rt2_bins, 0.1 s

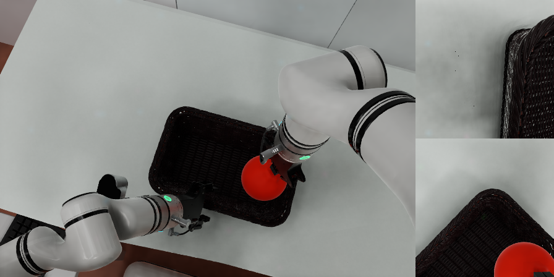R 329 -66 241, -3 0 -100, -72 -70 2, 2. L 256 36 103, 32 -38 -87, 94 0 34, 54. Camera 154 4 914, 27 8 -96, 28 -96 0

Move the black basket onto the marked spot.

0 130 131 128 126 129 106 255 126 132 135 128 128 128 24
